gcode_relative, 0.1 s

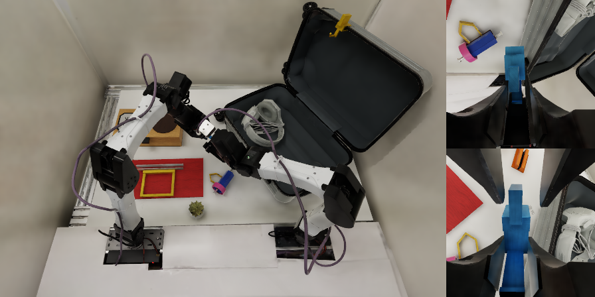R 297 -7 182, 75 37 -55, 63 -65 42, 28. L 323 42 228, 10 -49 -86, 63 -64 44, 31. Camera -180 5 950, 52 -2 -86, -2 -100 2

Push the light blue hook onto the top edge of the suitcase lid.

T1 G91 G1 X0.0 Y-0.1 Z-0.4 A-0.2 B0.1 C0.0 S0.0
T2 G91 G1 X-1.1 Y7.2 Z9.4 A0.1 B-0.3 C0.0 S31.7
